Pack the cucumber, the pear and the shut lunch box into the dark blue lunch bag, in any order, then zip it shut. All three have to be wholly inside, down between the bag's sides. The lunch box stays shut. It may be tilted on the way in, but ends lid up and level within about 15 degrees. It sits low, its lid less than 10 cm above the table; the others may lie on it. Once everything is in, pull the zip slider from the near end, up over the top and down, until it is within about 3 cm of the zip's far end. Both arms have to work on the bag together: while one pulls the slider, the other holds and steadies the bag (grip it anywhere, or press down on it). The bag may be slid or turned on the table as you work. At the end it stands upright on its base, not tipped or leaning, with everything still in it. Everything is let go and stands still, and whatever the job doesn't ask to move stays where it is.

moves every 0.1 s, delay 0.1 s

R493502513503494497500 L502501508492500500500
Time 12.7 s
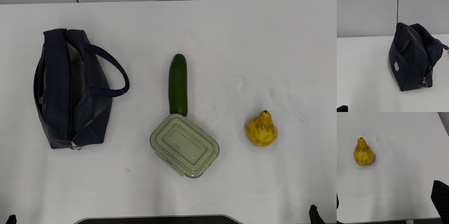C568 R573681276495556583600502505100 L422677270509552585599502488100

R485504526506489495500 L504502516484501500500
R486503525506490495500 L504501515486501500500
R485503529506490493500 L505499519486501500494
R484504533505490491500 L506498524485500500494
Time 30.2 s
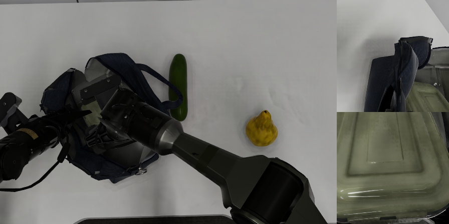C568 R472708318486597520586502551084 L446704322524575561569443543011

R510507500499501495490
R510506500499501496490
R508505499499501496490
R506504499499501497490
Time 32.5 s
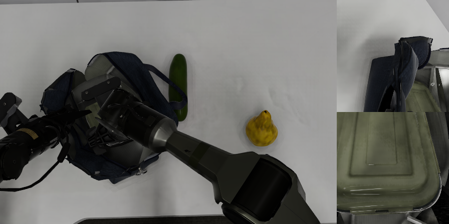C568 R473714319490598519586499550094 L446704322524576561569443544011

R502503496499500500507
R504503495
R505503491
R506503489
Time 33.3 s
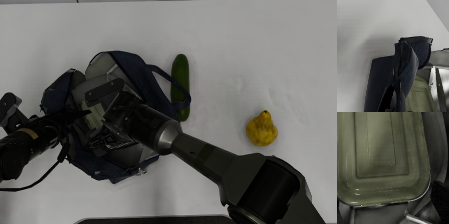C568 R474713318487597520587501550099 L446704322524576561569443544011

R507505486497500497500
R506506488497499496500
R506507489497499496500
R506506489497499496500
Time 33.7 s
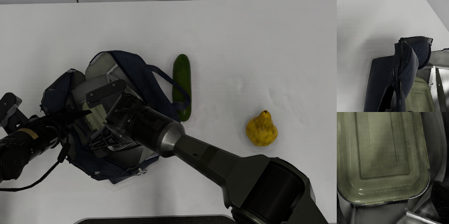C568 R474713318487597520587501549099 L446704322524576561569443544011

R506506489497499496500
R506506489497499496500
R505506489498499496500
R505506490498499497500
R504506491498499497500
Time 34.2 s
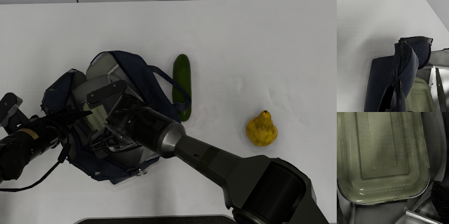C568 R475712317487597521587501549099 L446704322525576561570443543011

R503506493498499497500
R502506494498499498500
R502506495498499498500
R502506495498499498500
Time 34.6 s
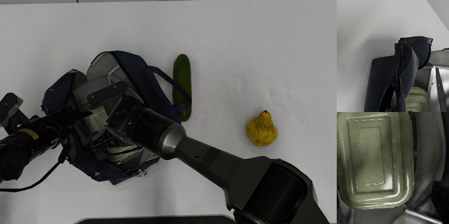C568 R475712316488597521587500549099 L446704322525576560570443543011

R502506495498499498500
R502505495
R502505496
R502505496
R502505496
R502505495
R502505496
R502505496
R501485497503499500500
R501466499507499502500
R501449501511500505500
R498435507515501509500
R507429521516506516486
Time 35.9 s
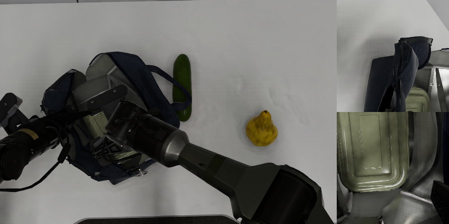C568 R477704312490597524585496552099 L446704322524576561570443543011

R520427531515510519486
R529446540511513518492 L501501499
R530463546509515515500
R529477547508515513500
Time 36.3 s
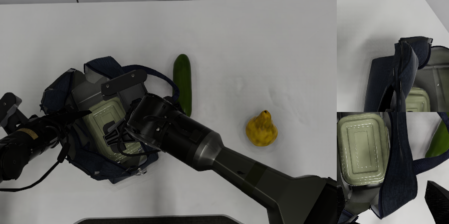C568 R488690319484593533591501542086 L446704322524575561570443543011

R518481538507512511500
R518481538507512512500
R520481540507513512500
R526482545507514512500
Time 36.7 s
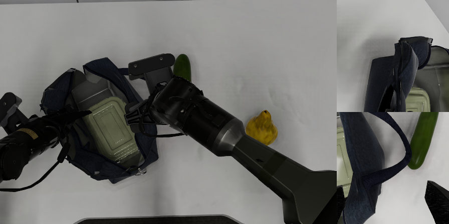C568 R496692327485593534595504531086 L446704322524575561570443543011

R519481539508512511500
R520482539508512511500
R523484541508513511500
R528485546508515511500
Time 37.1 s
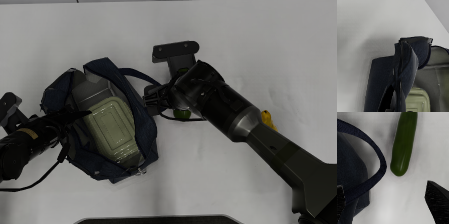C568 R505693334486592536598507520086 L446704322524575561570443543011

R521484539509512510500
R516496533506510508492
R514510528504509507492
R515517527502509506500
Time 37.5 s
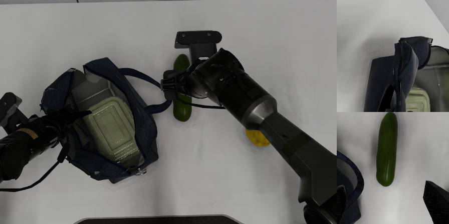C568 R510696339488593536599508512078 L446704322524575561570443543011

R511511525503508506500
R506507522504506506492
R502505520505505505492
R500505519504505505495
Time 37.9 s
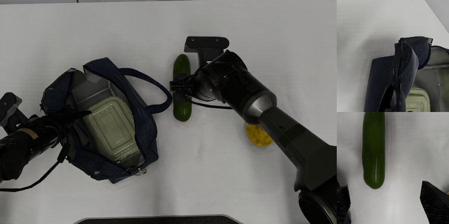C568 R514706340490595530599508507071 L446704322524575561570443543011

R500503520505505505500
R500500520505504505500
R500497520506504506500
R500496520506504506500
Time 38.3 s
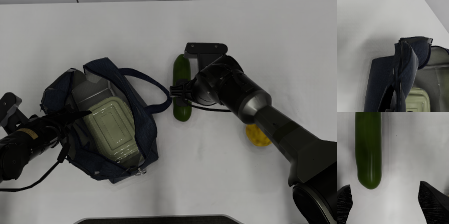C568 R514710339492596528600507506070 L446704322524575561570443543011

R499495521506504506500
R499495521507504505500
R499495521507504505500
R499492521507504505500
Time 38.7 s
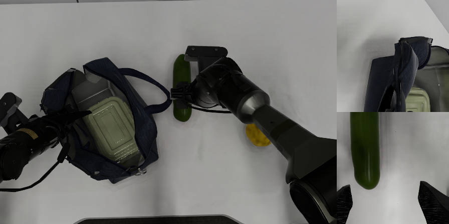C568 R515713338492596525600507505070 L446704322524575561570443543011

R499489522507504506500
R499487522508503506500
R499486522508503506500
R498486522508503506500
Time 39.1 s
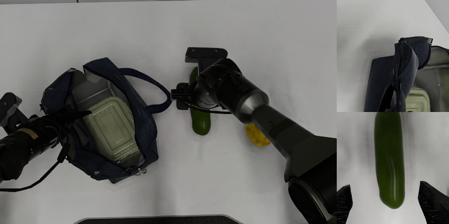C568 R515714338493597525600507505070 L446704322524575561570443543011

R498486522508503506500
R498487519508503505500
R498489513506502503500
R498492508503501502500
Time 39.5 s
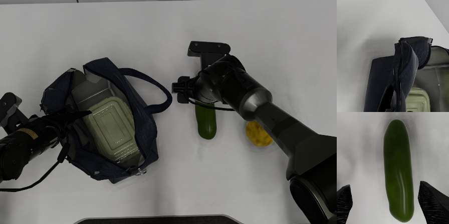C568 R514712343489595530599511503070 L446704322524575561570443543011

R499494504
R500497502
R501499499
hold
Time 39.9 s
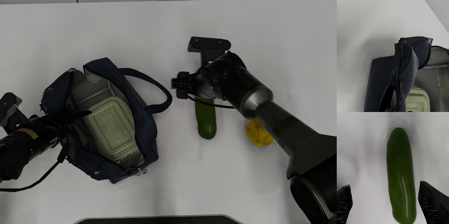C568 R514711344488594532599512502070 L446704322524575561570443543011

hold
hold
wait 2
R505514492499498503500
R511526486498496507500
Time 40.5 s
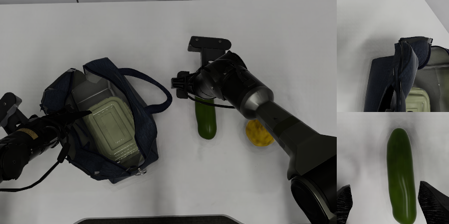C568 R515711344488594532599512502070 L446704322524575561570443543011

R511528486499495508500
R509529487501496507500
R507527489502496507500
R507526490503497506500
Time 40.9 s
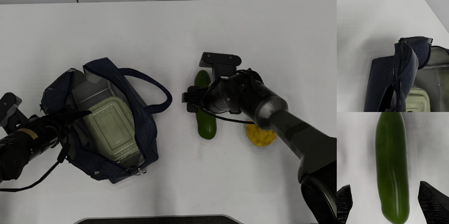C568 R519722338478593529598521506070 L446704322524575561570443543011

R503523496502498504500
R499519502
R496517505
R498515503
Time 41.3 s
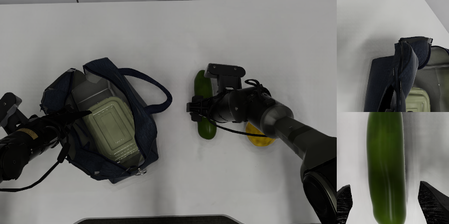C568 R519727338475592530597524507070 L446704322524575561570443543011

R498514502
R498512502
R497513503
R497513503
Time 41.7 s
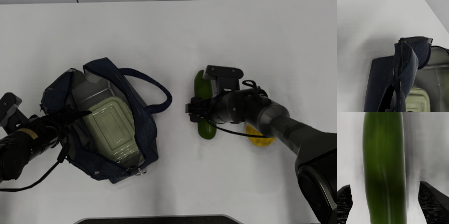C568 R519730338475592530597524506070 L446704322524575561570443543011

R496512504
R496511504
R496507504501499500460
R496505503501499500460
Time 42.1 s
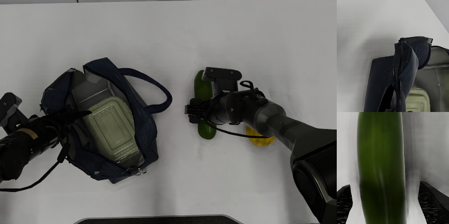C568 R519733339475592530597524506056 L446704322524575561570443543011

R497503502501499500460
R497503502501499499460
R497503502501499499460
R497503502501499500460
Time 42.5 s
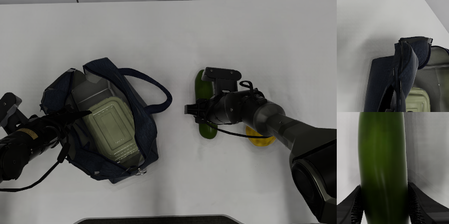C568 R519733339475592530597524506042 L446704322524575561570443543011

R498503501501499500460
R499503500
R499503499
R500503499
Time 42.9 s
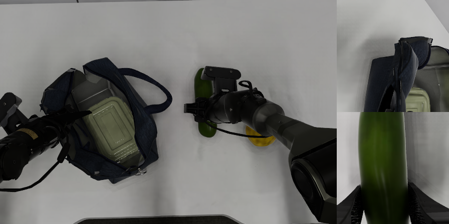C568 R518733340475592531597524507042 L446704322524575561570443543011

R500503499
R500502498
R500502498
R500502498
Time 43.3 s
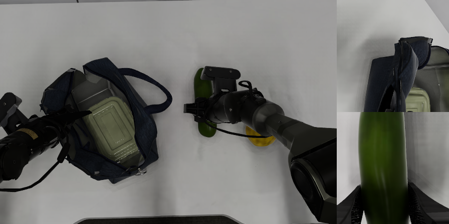C568 R518733340475592531597524507041 L446704322524575561570443543011

R500502499
R500502499
R500502499
R500502498
R500501499
R500501499
R500486498
R500471499
R495451499501497499490
R491432502506494499490
R487421506511492499490
R486418506513491498490
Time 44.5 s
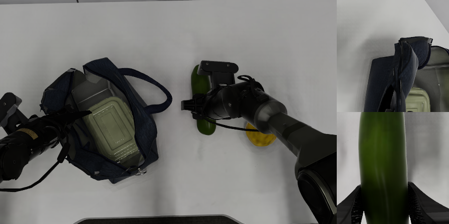C568 R515719339475592530597522513041 L446704322524575561570443543011

R486418505513491498490
R487418504514492497490
R479423500513491496490
R472428496512490495490
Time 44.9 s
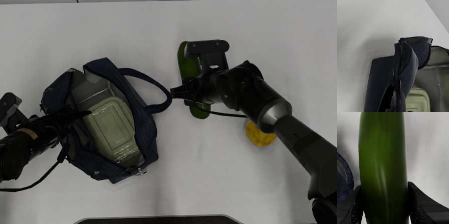C568 R507695339473588539594516529041 L446704322524575561570443543011

R466445491509490494490
R466459488507490494490
R466470487506491494490
R479480492504495496490
